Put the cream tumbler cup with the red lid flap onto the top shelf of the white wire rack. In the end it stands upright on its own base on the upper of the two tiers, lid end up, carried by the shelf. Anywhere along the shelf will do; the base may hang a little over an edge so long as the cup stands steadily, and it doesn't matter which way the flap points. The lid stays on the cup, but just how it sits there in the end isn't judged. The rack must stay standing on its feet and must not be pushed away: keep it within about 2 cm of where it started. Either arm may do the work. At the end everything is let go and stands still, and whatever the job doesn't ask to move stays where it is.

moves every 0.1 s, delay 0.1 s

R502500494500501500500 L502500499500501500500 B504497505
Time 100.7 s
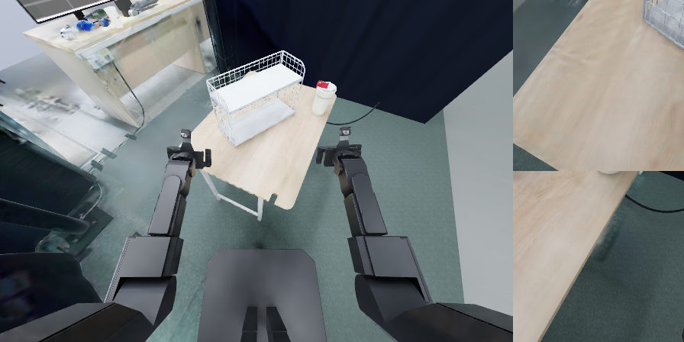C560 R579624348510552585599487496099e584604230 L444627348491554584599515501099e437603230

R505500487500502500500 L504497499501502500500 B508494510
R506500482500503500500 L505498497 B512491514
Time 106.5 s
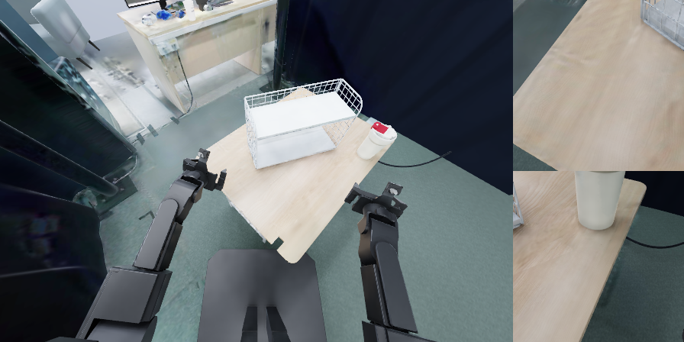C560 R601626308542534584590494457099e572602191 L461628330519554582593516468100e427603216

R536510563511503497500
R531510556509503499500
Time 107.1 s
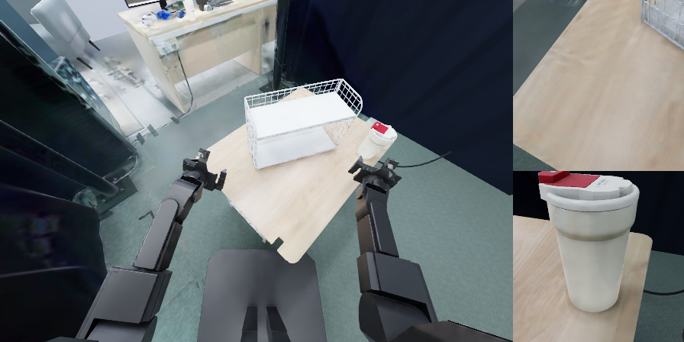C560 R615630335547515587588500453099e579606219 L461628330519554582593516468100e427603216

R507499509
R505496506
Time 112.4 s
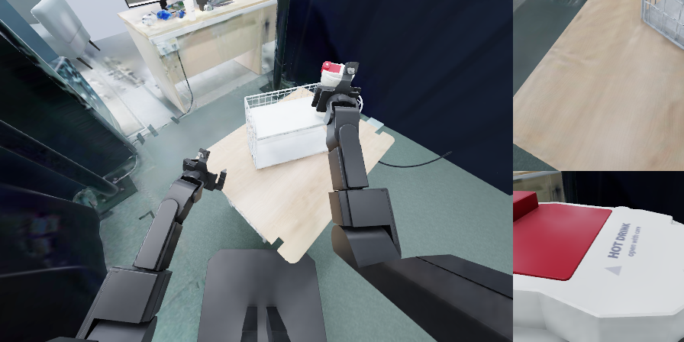C560 R564582377513515598599499487079e571600258 L461628330519554582593516468100e427603216

R497502507
R497501504
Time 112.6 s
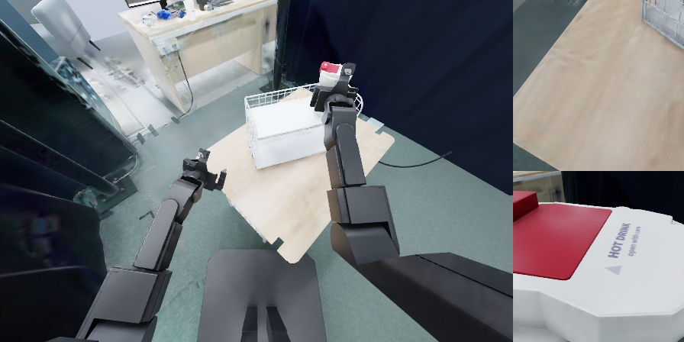C560 R563582379514514598599499486079e570599259 L461628330519554582593516468100e427603216

R498501503
R498500502
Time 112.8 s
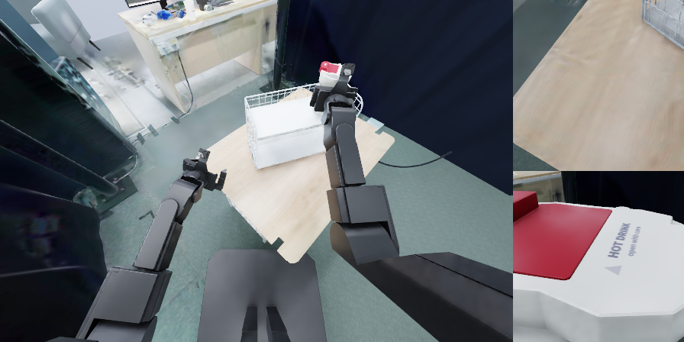C560 R563582379514513598599499486079e570599260 L461628330519554582593516468100e427603216

R498500502
R498500502
R498500502
R498500501
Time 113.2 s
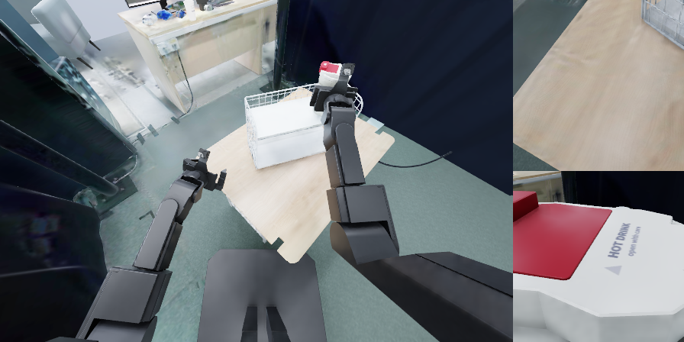C560 R563582379514513598599499486079e570599260 L461628330519554582593516468100e427603216

hold
hold
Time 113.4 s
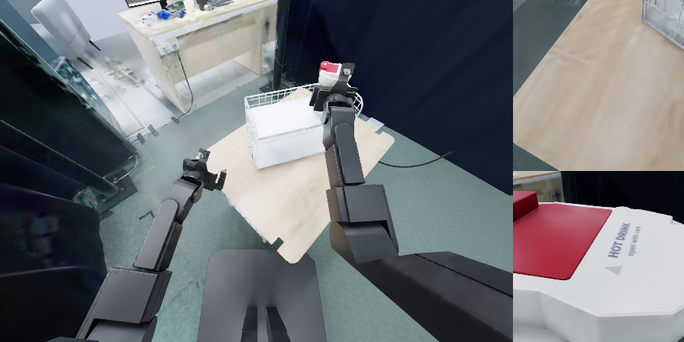C560 R563582379514514598599500486079e570599260 L461628330519554582593516468100e427603216

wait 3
R501500500500500500521
R500500500500500500521
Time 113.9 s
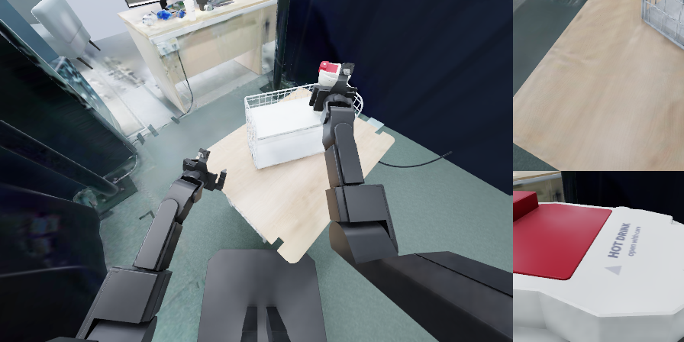C560 R563582380514514598599500486079e570599260 L461628330519554582593516468100e427603216

R500500500500500500519
hold
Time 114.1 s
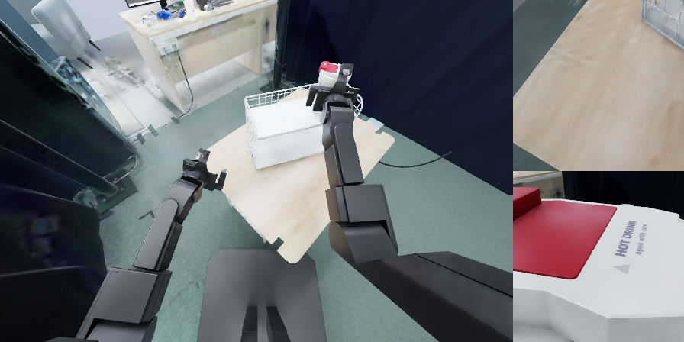C560 R562583380513514598599500487097e570599260 L461628330519554582593516468100e427603216

R501498500
R501498500
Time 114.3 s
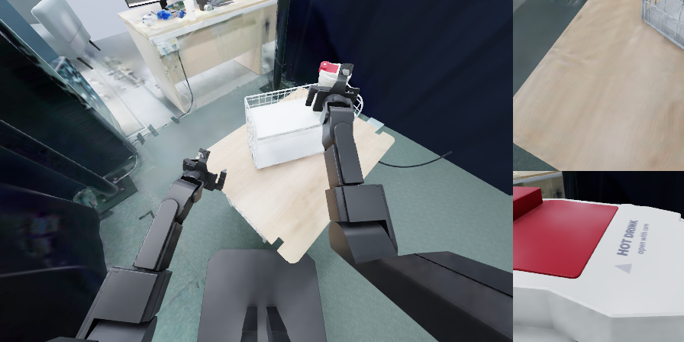C560 R562583380513514598599500487098e570599260 L461628330519554582593516468100e427603216

R501499500
R499496483
R497494466
R493492443
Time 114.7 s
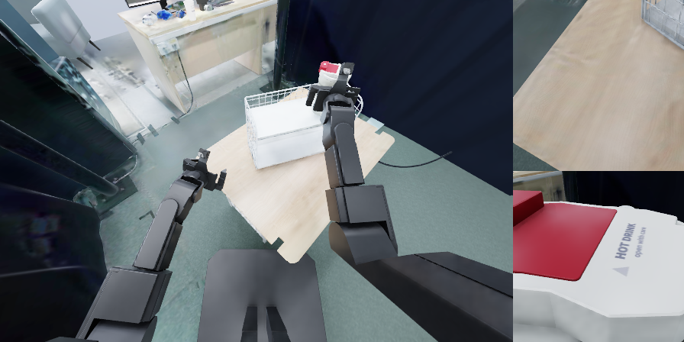C560 R562581377514514598599500486098e570600258 L461628330519554582593516468100e427603216

R489497431
R488494441
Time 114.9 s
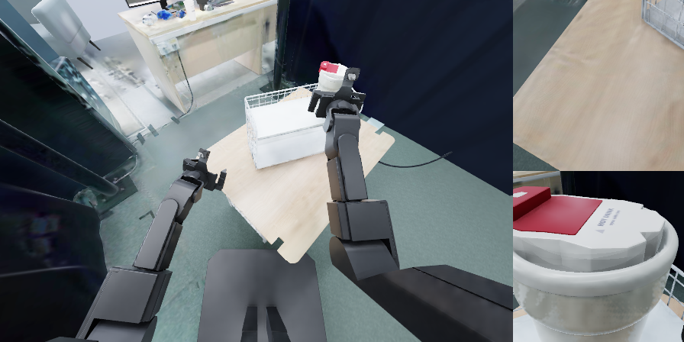C560 R562581366514515598599499486098e569603250 L461628330519554582593516468100e427603216

R490490456e505507465
R494493477e507503483
